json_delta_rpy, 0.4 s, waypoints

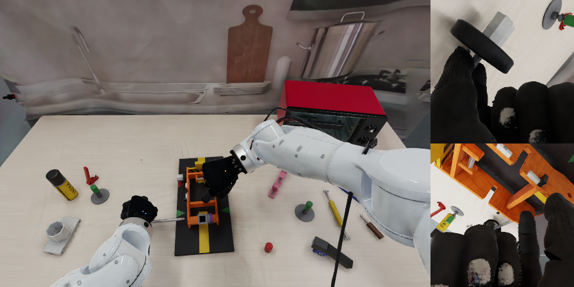R 441 -1 94, -22 -2 -98, 9 -100 0, 18, tips -2 -141 191, 4 -169 185, -4 -127 90, 6 -125 86, 10 -127 69. L 392 212 33, 1 25 -97, 100 9 4, 4, tips -11 153 184, -13 157 174, -11 134 94, -1 132 79, 10 126 67. Camera 93 -15 699, 68 1 -73, 0 -100 -2

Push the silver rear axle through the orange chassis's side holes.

{"right": {"position": {"x": -9.2, "y": -4.6, "z": -36.2}, "rotation": {"roll": -0.2, "pitch": 0.2, "yaw": 0.1}, "grip": 0.19, "index": {"index_x": 0.2, "index_y": 0.4, "index_z": -0.3}}, "left": {"position": {"x": 0.3, "y": -0.2, "z": 0.0}, "grip": 0.00, "thumb": {"thumb_x": -0.1, "thumb_y": 0.0, "thumb_z": 0.0}, "index": {"index_x": 0.0, "index_y": 0.1, "index_z": 0.1}}}
